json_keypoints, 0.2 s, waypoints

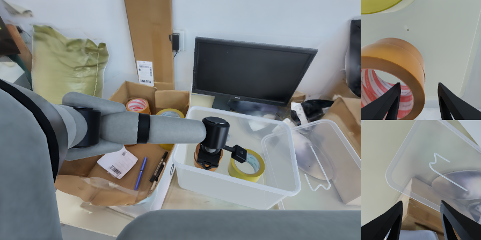R 266 -392 287, 0 0 -100, 89 46 0, 44. L 395 -36 69, 1 0 -100, -96 28 -1, 44. Base. Camera 64 58 620, 70 0 -72, 0 -100 0
{"right": {"points": [265.8, -392.1, 406.9, 237.8, -407.1, 286.9, 294.7, -377.4, 287.0]}, "left": {"points": [393.5, -36.5, 189.5, 364.2, -27.5, 69.2, 425.3, -45.4, 69.8]}, "base": [0.0, 0.0, 0.000]}

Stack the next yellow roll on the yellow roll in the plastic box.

{"right": {"points": [266.7, -391.7, 406.9, 237.1, -407.3, 287.1, 295.2, -377.2, 286.7]}, "left": {"points": [386.5, -37.7, 253.0, 356.8, -29.4, 132.6, 419.1, -47.2, 133.5]}}
